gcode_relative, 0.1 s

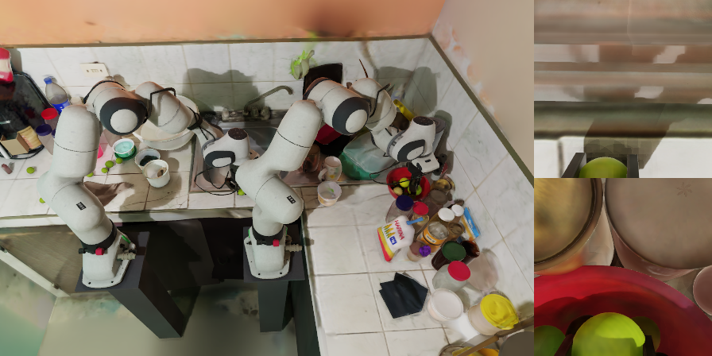R 183 -941 87, -16 -21 -96, -82 57 1, 44. L 257 -202 19, -1 0 -100, 0 -100 0, 30. Camera -599 -267 1189, 62 -3 -78, -5 -100 0

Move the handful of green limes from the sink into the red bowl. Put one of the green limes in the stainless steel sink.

T1 G91 G1 X0.1 Y0.3 Z-0.5 A0.0 B0.0 C0.0 S64.1
T2 G91 G1 X0.0 Y0.0 Z0.0 A0.1 B-0.1 C0.0 S65.0
